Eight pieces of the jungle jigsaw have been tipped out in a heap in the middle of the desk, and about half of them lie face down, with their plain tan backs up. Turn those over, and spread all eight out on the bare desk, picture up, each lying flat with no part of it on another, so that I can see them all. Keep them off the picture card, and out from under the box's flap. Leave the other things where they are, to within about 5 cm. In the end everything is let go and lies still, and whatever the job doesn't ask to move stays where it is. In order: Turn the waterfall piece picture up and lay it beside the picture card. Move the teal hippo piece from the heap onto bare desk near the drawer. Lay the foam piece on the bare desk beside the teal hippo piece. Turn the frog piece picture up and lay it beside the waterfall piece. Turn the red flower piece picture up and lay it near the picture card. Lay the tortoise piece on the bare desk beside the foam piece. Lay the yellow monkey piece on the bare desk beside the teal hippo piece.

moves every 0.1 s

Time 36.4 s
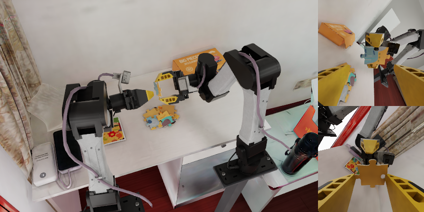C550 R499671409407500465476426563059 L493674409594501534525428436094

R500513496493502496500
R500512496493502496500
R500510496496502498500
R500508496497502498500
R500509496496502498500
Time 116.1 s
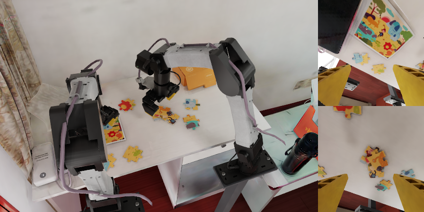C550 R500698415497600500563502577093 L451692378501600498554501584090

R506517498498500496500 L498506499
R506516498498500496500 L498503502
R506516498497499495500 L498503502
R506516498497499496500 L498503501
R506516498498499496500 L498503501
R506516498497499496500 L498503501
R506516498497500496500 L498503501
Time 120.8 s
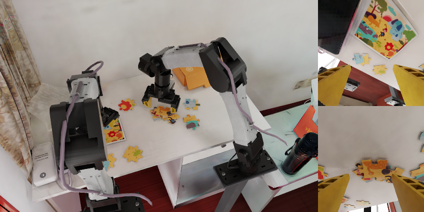C550 R501708422496600495596503471086 L451693378500600497554502584090

R508515497498500496500
R505509499
R503504501
R503503501
R503503500
R503504500
R503503500
R503503500
R503503500
R503503500
R503503500
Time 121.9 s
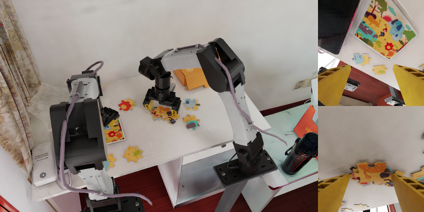C550 R502712421499600493596499471086 L451693378500600497554502584090

R502503501
R502502501
R501502501
R501502500
R501502500
R501502500
hold
R501502501
R501503500
R501502500
R501502500
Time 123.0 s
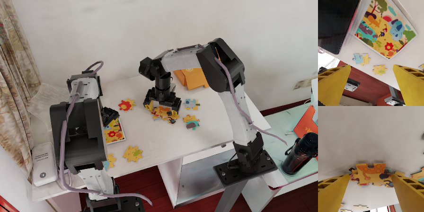C550 R503712421499600494596499471086 L451693378500600497554502584090

R501501501500500499477
R501501500500500499477
R501501501500500500489
R501501500500500500494
R501501500500500500494
R501501500500500500494
R501501500500500499504
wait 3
R496473511503498506500
R491445522505497511500
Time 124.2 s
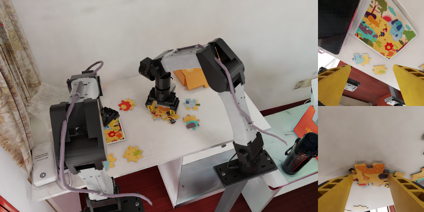C550 R503712421499600494596499471069 L451693378500600497554502584090

R497435537509493511500
R502431552514490512500
R516459562512485507500
R526486568508480501500
R524505560506480498500
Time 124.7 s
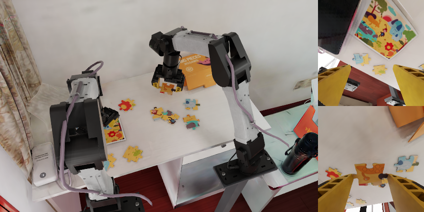C550 R508698440493600502598508479069 L451693378500600497554502584090

R517519548504481497500
R506528513500487496500
R494532489497493497500
R493523483497497497500
R494517485497499498500
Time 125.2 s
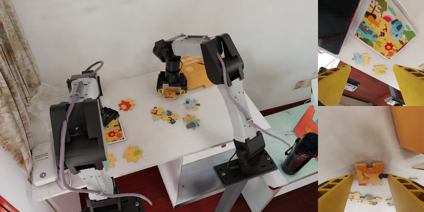C550 R513711446500600499600500492069 L451693378500600497554502584090

R496506495
R498500500
R498498500500500501516
R498498500500500501516
R498498500500500501510
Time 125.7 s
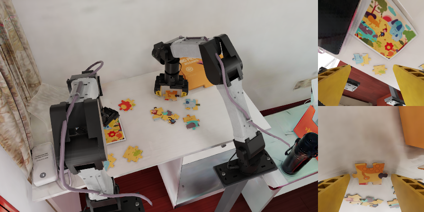C550 R512713444500600499600499492084 L451693378500600497554502584090

R498498500
R498498500
R498498500
R490466505505495506500
R482434510509490512500
R485432498508481511509
R488437487507474510509
R486451475508462508500
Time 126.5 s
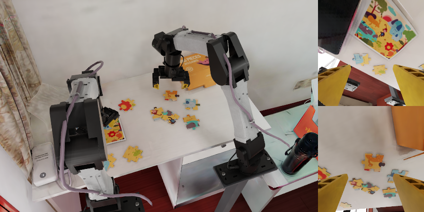C550 R510699443495600504600505508093 L451693378500600497554502584090

R484466466507454505500
R484476457506448503500
R484478457507446504500
R486480457505449503500
R487483457504452503500
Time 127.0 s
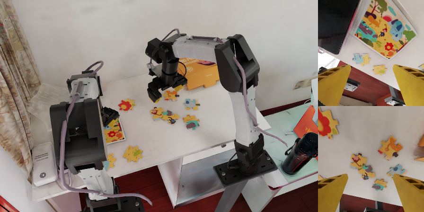C550 R506695425493600503577503563093 L451693378500600497554502584090

R493506466500469498500
R499527474496484492500
R502527486497496493500
R503523493497501495500
R503511497499502497500
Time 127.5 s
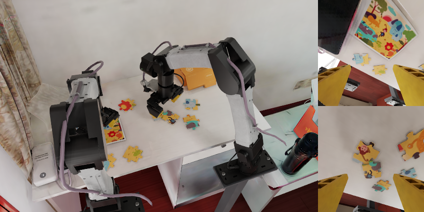C550 R505703416500600498565501576093 L451693378500600497554502584090

R500502500
hold
hold
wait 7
R500488503501496507494
R502477505503492513494
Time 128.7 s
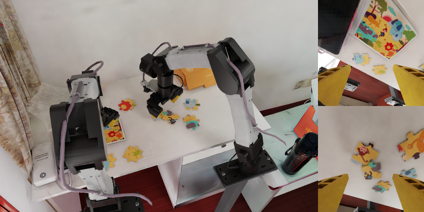C550 R505703417500600499565501576089 L451693378500600497554502584090

R508484501503488514489
R513492499502486513489
R512503495501488509489
R511511492499490505491
R508519490498495499494
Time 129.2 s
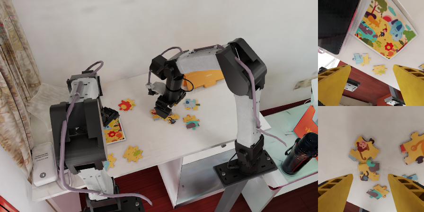C550 R509706416490600500555506583070 L451693378500600497554502584090

R506525490497499495500
R505521492497500495500
R506518492497500495500
R505507496
R503502499
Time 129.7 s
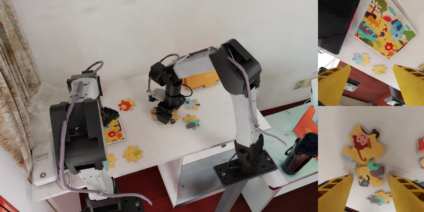C550 R510712414494600497555506584069 L451693378500600497554502584090

R502501499
R502501499
R502501498
R502501498
R502501498
R503501499
R503501499
R502501499
R502501499
R502501499
R502501499
R502501499
R502501499
R502501499
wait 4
R501500499500500500475
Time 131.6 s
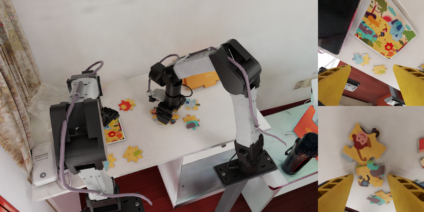C550 R510713414495600497555505583062 L451693378500600497554502584090

R501500499500500500475
R501500498499500500488
R500499498499500501494
R500499498499500501494
R500500498499500501494
R500500498499500501504
R500500498
R500500498
R500499498
R500500498
R500500498
R500499498
R500499498
R494474506502499506500
R487449514505498512500
R486440508507496511500
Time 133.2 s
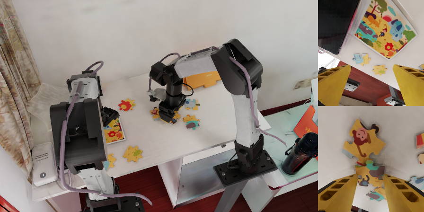C550 R511709413495600498554505584050 L451693378500600497554502584090

R484437504511494511500
R497459480507489505500
R510481457503486499500
R513498445501482496500
R511504445502480496500
